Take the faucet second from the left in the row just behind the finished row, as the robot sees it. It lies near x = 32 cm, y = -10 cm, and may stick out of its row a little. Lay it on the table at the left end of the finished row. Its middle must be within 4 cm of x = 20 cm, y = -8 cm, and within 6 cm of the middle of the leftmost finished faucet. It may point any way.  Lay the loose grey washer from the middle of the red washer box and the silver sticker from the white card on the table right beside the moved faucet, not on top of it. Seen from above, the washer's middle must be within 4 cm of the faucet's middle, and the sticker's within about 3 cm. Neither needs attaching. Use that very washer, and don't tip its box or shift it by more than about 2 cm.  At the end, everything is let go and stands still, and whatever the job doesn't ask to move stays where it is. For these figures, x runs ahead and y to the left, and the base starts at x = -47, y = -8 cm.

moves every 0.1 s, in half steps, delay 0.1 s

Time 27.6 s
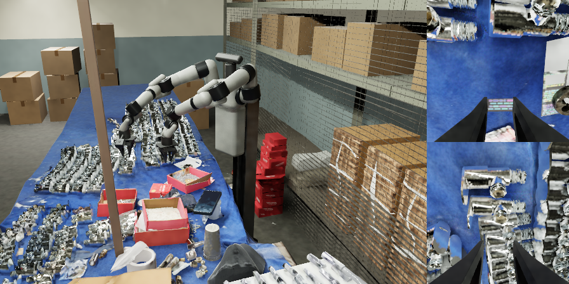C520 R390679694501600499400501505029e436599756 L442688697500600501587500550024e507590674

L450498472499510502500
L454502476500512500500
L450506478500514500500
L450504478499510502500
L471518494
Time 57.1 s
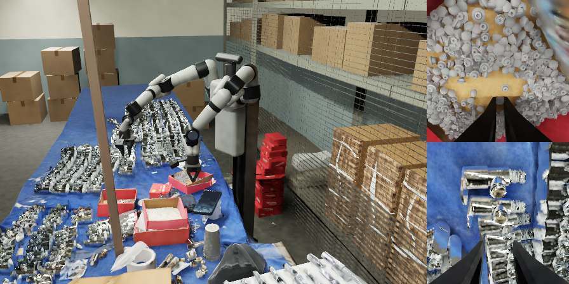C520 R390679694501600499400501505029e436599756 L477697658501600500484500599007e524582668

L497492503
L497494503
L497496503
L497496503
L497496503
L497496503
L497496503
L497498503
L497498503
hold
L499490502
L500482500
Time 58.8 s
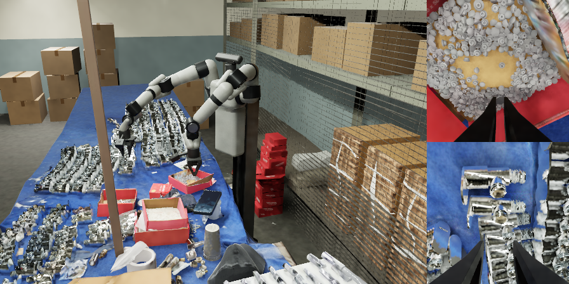C520 R390679694501600499400501505029e436599756 L479687658503600501489500599007e527575670

L476428506497532503500e519462514
L462450520499536502500e501478511
L449470528499536502500
L443486538500536500500
L432492547500538500500
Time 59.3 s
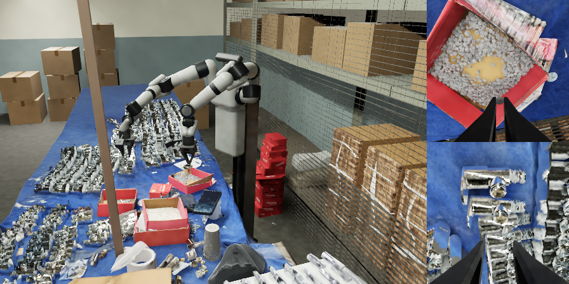C520 R390679694501600499400501505029e436599756 L471675662501600499518500598007e527568674

L432498544499536502500
L433500540499534502500
L432504542500534503500
L429508545500534503500e457522510
L457508529500520500500e475518502
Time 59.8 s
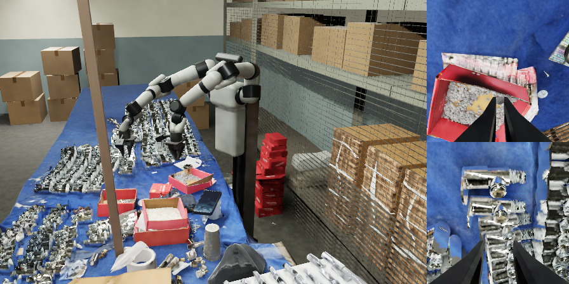C520 R390679694501600499400501505029e436599756 L456674673501600499547501588007e517569679

L464512527500518500500
L451512529500526500500
L436518540502532501500
L437524548500534500500
L441530544500534500500
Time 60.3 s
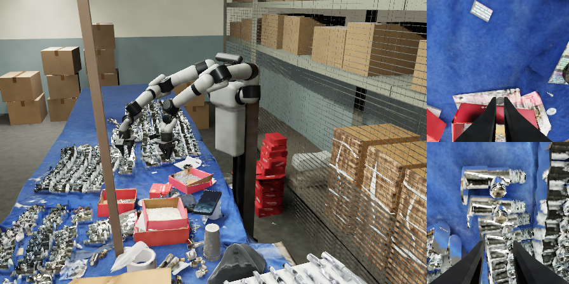C520 R390679694501600499400501505029e436599756 L443677680500600499566501575007e508574682

L442536542502534501500
L458550533502528501500
L476558522500520500500
L491548511500512497500e484538494
L495536506500510500500e492532491
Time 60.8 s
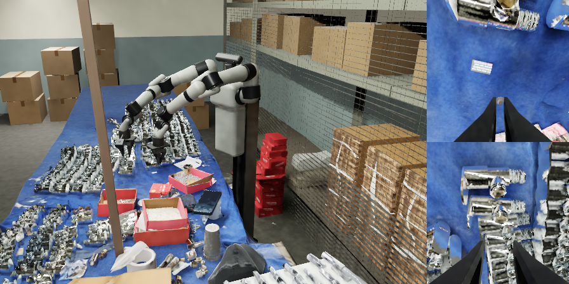C520 R390679694501600499400501505029e436599756 L433688688500600499581501558007e500582686

L496532505502506501500
L494528500502506501500
L493524499
L496520502
L499520502499504502500
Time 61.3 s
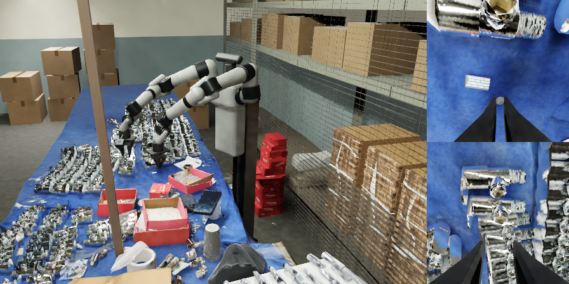C520 R390679694501600499400501505029e436599756 L432694688500600500584500554007e498588685

L494512500
L496512499
L494514498
L496512499
L496508502
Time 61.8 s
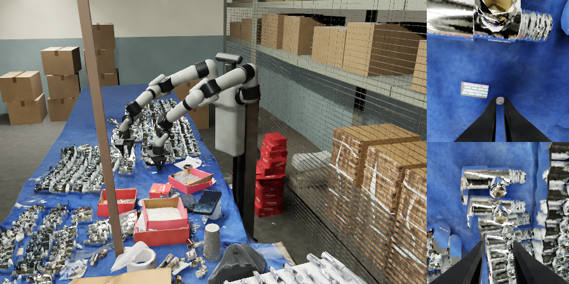C520 R390679694501600499400501505029e436599756 L433698688500600500584500554007e498590685

L494506500
L496504499
L496504499
L494502500
L496502499
L496500499
L496500499
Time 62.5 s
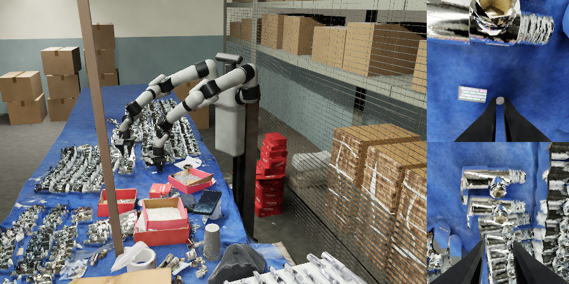C520 R390679694501600499400501505029e436599756 L433699689500600500585500553007e497591685

hold
hold
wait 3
L500500500500500500508
L500500500500500500508
L500498500500500500506
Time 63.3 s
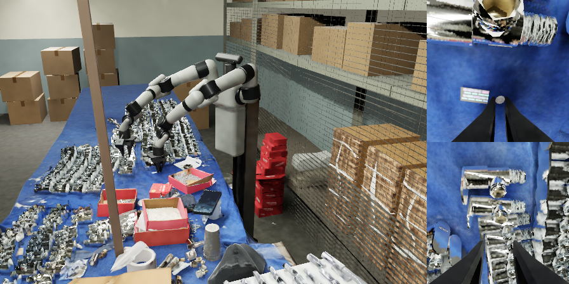C520 R390679694501600499400501505029e436599756 L432699689499600500585501553011e497591685

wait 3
L500486500
L500474500
L511436491
L526406483
L545400457
